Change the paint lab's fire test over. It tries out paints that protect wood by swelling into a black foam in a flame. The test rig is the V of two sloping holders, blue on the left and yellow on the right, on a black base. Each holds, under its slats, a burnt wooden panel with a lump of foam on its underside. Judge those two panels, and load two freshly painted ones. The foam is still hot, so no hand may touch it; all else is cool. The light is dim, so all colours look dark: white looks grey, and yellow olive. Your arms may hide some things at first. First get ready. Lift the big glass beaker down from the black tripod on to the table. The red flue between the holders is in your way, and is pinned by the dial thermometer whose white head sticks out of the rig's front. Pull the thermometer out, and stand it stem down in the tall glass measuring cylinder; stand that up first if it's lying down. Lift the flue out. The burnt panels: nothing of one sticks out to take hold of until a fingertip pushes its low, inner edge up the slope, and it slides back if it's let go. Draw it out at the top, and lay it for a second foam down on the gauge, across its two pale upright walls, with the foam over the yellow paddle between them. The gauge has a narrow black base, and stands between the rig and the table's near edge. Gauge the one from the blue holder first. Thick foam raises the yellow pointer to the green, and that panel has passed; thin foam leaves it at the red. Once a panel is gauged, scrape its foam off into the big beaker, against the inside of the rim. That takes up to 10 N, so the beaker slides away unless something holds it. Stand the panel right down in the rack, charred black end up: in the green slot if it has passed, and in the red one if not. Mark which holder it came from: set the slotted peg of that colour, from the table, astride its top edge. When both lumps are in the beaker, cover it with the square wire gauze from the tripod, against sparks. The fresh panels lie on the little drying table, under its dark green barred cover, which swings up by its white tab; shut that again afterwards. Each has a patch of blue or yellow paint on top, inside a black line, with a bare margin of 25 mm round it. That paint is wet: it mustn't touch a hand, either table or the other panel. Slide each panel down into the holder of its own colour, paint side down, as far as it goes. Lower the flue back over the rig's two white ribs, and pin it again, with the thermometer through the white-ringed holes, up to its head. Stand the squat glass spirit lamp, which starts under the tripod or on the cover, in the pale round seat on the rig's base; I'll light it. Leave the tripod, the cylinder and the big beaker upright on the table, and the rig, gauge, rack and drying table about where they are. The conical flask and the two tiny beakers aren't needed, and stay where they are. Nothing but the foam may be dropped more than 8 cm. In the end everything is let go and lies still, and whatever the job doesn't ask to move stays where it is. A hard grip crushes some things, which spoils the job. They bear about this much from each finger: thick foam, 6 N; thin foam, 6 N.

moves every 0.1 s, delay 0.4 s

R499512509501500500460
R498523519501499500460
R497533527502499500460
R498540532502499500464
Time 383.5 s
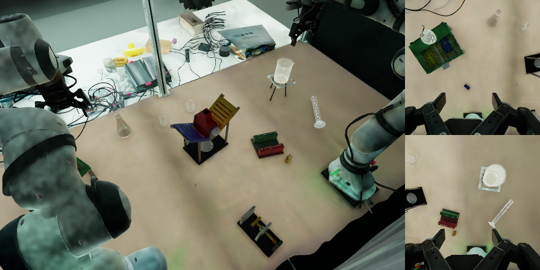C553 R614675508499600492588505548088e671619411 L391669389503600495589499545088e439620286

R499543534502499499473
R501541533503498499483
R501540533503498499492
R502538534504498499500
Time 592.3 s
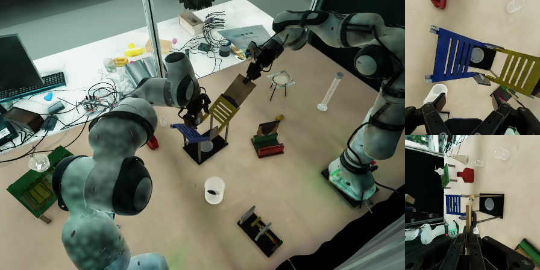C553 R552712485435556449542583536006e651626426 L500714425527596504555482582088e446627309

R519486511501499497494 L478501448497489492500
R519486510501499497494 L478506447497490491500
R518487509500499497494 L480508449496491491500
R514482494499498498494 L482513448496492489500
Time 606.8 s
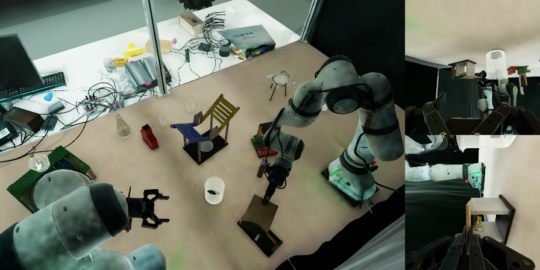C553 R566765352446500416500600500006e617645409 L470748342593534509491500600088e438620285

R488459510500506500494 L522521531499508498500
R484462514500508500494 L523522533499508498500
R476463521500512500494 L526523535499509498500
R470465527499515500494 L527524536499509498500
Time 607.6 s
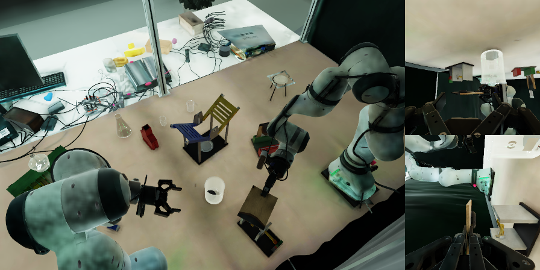C553 R561748355442500418499600501006e632632407 L482754354593536499501499600088e436623298

R464491534498517500494 L528528538498509498500
R462499534498518500494 L528529537498509498500
R461506533499517500494 L526529534498509498500
R468507525499513500494 L518525525498508499500
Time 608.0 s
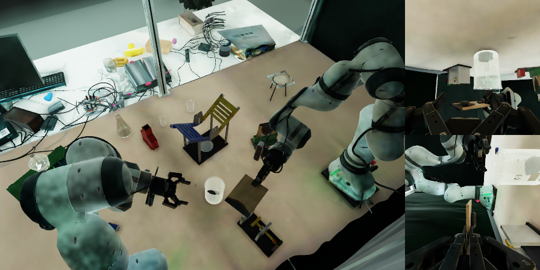C553 R551741364431501428500600502006e639628407 L490758363593536491510499600088e434628310

R470510521499511500494 L510521515498506499500
R471513519499510501494 L502516507498504500500
R472515518500510501494 L499513503499503500500
R473515516500509501494 L498511501499503501500
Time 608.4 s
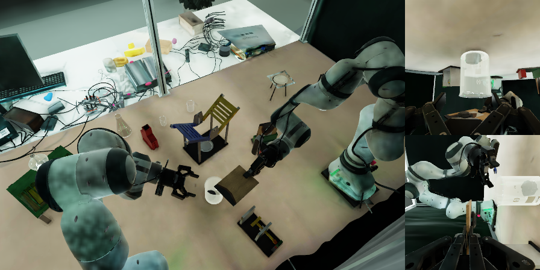C553 R544739373421501439500600501006e640627407 L498762373593535486516499599088e433635320

R476514514500508501494 L498510500499503501500
R478512512500507501494 L498510500
R479511510500506501494 L499508500
R480510510501506502494 L500505500
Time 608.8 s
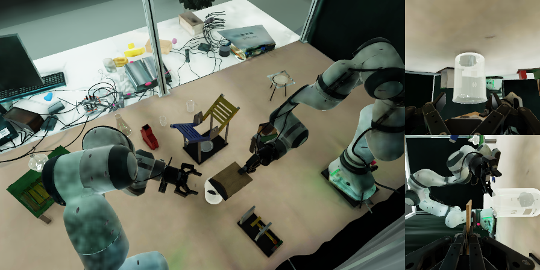C553 R539741377416501445501600500006e638628407 L500765376593534484518499598088e433638324

R481510510501506502494 L500503500
R481510510501506502494
R483509508500506501494
R485508506500505501494 L500498500
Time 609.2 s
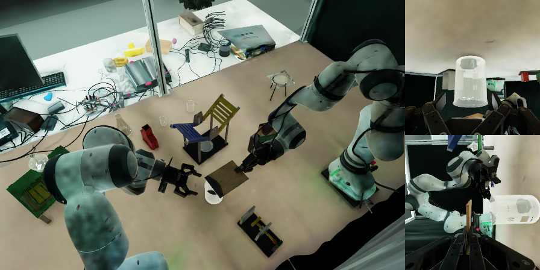C553 R536743380414501449501600500006e636630408 L500767376592534481520500598088e432640326

R487507505500504501494 L499497499
R489506504501503501494 L499497499
R489506505501503502494 L499497499
R489506504501503502494 L500497499
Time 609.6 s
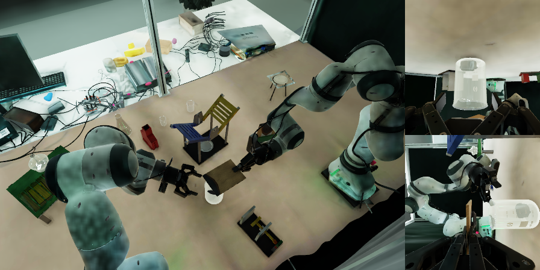C553 R534744381413501451501600500006e634631408 L500768376592534481520500598088e432641327

R490506504500503501494 L500497499
R493505502 L500497499
R496503501 L500497499
L500497499
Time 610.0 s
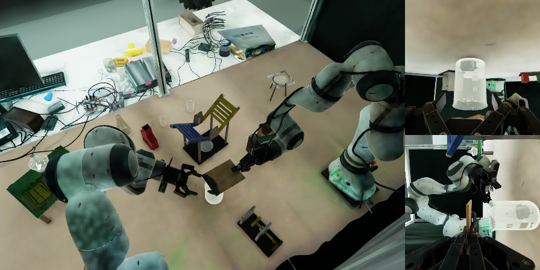C553 R533744382412501452501600500006e633631408 L500768376592534481520500598088e432641327

R501498500 L500498498
R502496500 L500499498
R502496500 L500499497
R502496500 L500499497
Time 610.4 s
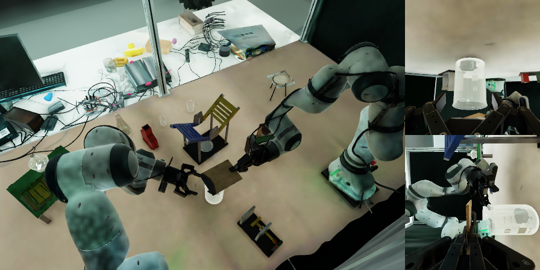C553 R530746383411501454501600500006e631633409 L500768376592534481520500598088e432640327

R502496500 L500499497
R502497500 L500499498
R502497500
R502498500
R502498500
R502498500
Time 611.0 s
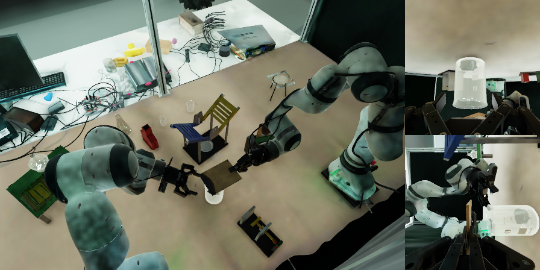C553 R530746383411500454500600500006e631633409 L500767376592535481520500598088e433640326

R502507500 L510503498
R502515500 L520507497
R502524500 L529510495
R500532500 L535513496
R499535500 L535517498
R496534500 L531518500
R493531500 L526518501
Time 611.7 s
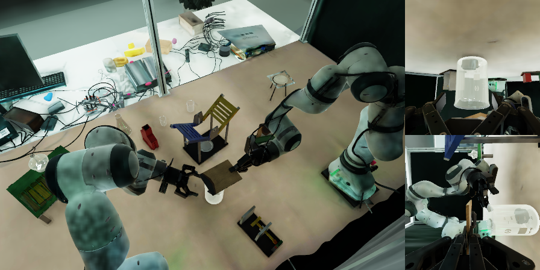C553 R530746382411500454500600500006e630633409 L502767374592534480521501598088e433640326

R492523501 L517516504
R492517501 L514516504
R493512501 L513515504502498499500
R494509500 L514515504502498499500
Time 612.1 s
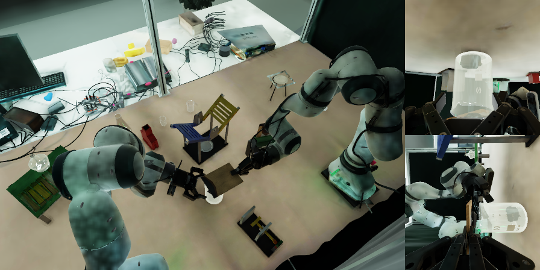C553 R532753382411500454500600500006e625637410 L511768372592534479522502598088e436640327

R494508500 L515515504
R495508500 L516515504
R496508500 L516515504503498500500
R497506500 L514514505503498500500
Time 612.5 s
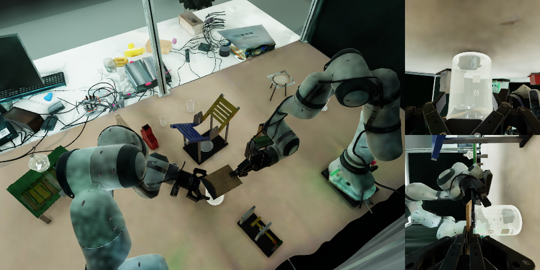C553 R532756382411500454500600500006e622640411 L514770371592534479522502598088e437641328

R498504500 L511513506
R499502500 L508511506
L507510506
L507509506
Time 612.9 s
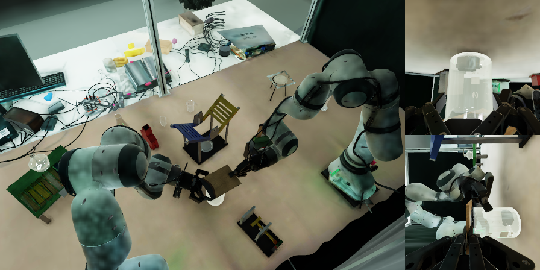C553 R531757382411500454500600500006e621641411 L517771370592534479521502598088e438642329

L507509506
L506508506
L504506505
L502504505
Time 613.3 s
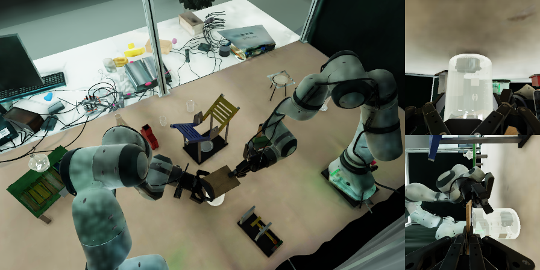C553 R530758382411499454500600500006e620642411 L517772370592534480521502598088e438642330

L500502505
L500500504
L499499503
hold
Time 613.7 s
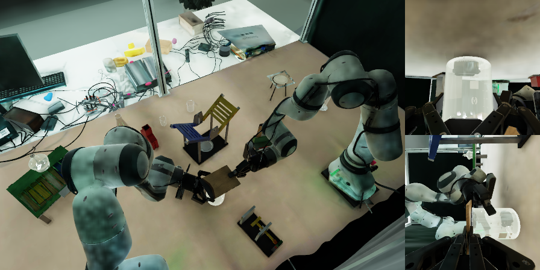C553 R530758383411500454500600500006e620642411 L519774371592534481520500598088e438644331

hold
hold
hold
hold
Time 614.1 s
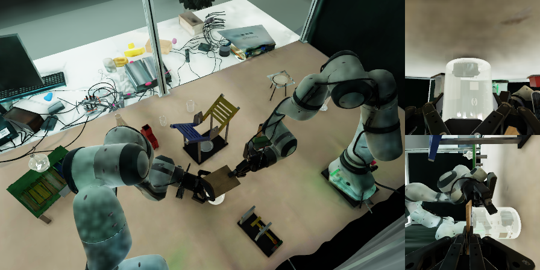C553 R530758383411500454500600500006e620642411 L519774372592534482520500598088e438644332

hold
hold
R501499499
R501499499
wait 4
L500499498499501500460
L500499498499501500460
L500499498499501500460
L500499498499501500460
L500499498499501500460
hold
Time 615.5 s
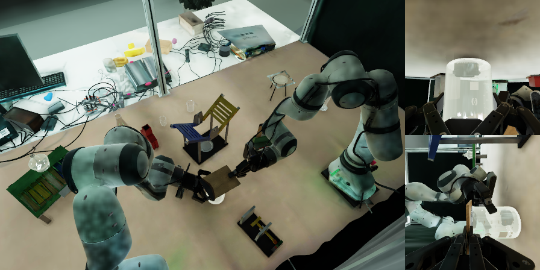C553 R530758383411500454500600500006e620642411 L519774372592534482520500598087e438644332

L500499498
hold
hold
hold
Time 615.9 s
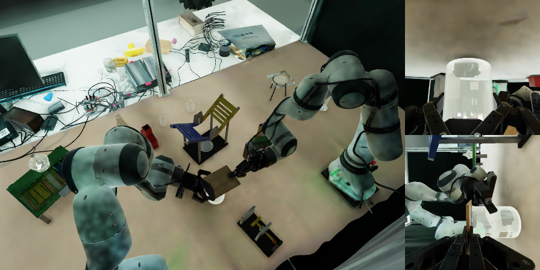C553 R530758382411500454500600500006e620642411 L519774372592534482520500598087e438644332

hold
hold
hold
R504500502
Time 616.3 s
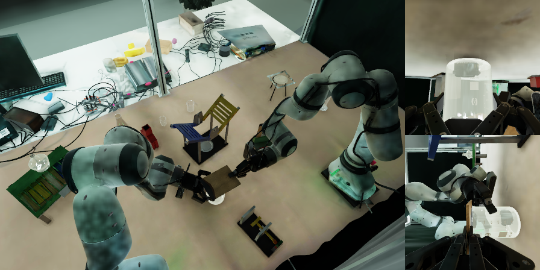C553 R530758382411500454500600500006e620642411 L519774372592534481520501598087e438644332

R507500504
R511500506
R513500508
R514499509
R515499510
R515499510
R515498511
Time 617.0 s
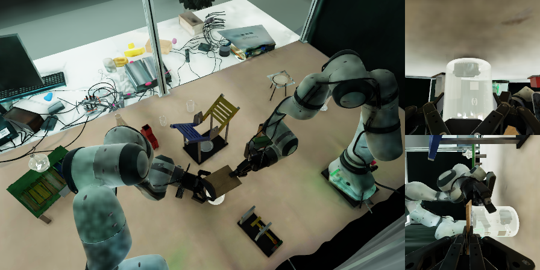C553 R532758383411501454501600500006e621641411 L519774372592534481520501598087e438644332

R514498511
R514498512
R513498512
R512498511
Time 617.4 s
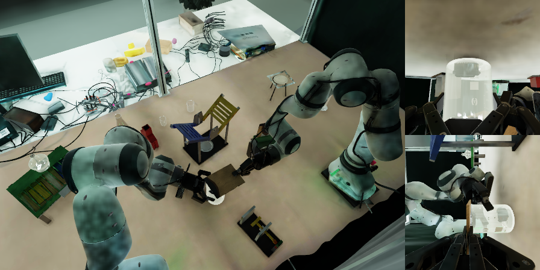C553 R535759385412502453502600501006e622640411 L519774372592534481520501598087e438644332

R512498511
R511497510500501503494
R510498510
R509498509500502502494 L498501499
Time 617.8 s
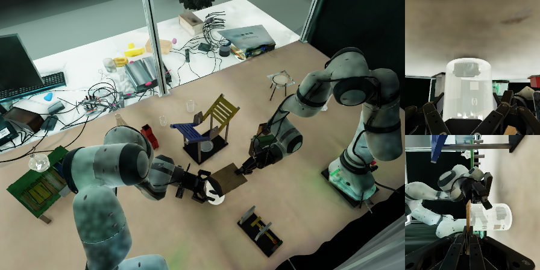C553 R538759386412502453502600500006e622640412 L519774372592534481520501598087e438644332

R509499509500502502494 L497502499
R509499509500502502494 L497502499
R509499509500502502494 L497502499
R509499509500502502494 L497502499
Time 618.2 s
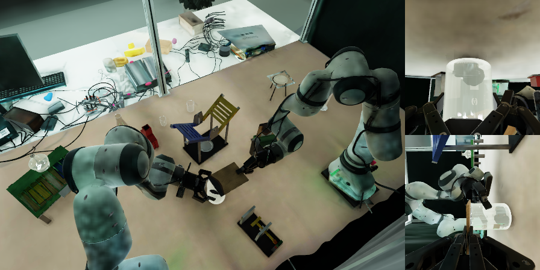C553 R539759387412501452502600500006e623640413 L520773372592534480521500598087e438644332

R508499509501502502494 L497502498
R508499508501502502494 L497503498
R508499508501502502494 L497503498
R508499508 L497503498
R508499508 L497503498
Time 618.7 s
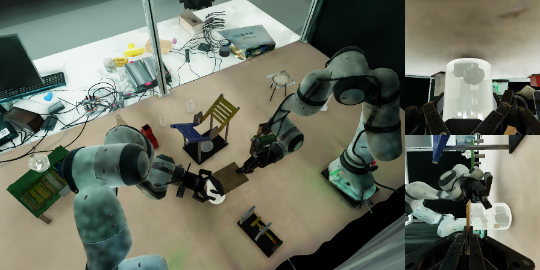C553 R540758387412501452501600500006e623640413 L520773372592533480521500598087e439644332

R508499508 L497503498
R508499508 L497503498
R508499508 L497503498
R508499508 L497503498
R508499508 L497503498
R502492505 L497503498
R496484502 L497503498
R495470503498502500494 L496503498
R496457503496502499494 L497503498
R496458503496502498494
R496461504490502494494 L503500499
R497467505484501491494 L503500499
